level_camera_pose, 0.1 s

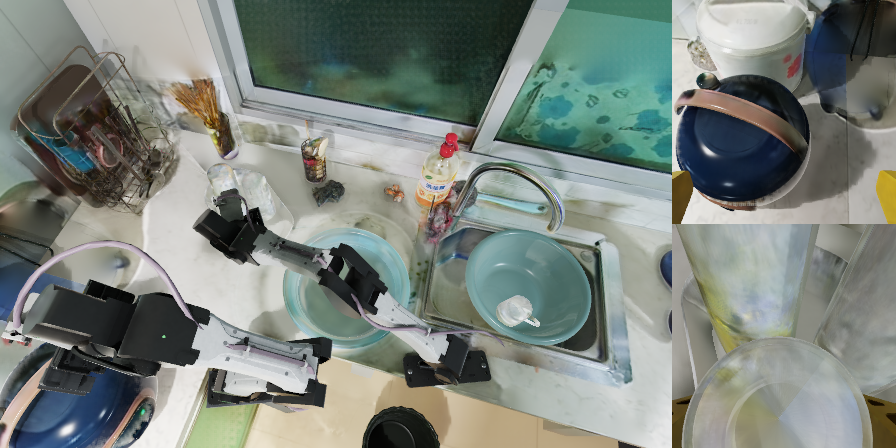R -272 880 515, -20 58 79, 96 -5 28, 66. L -400 577 131, -80 60 11, 13 0 99, 94. Camera 972, -1 87 49, 100 1 0
R432720379480558579596495528066 L400644283420560511513500599094

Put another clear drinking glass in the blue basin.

R432701377477549584596498527025
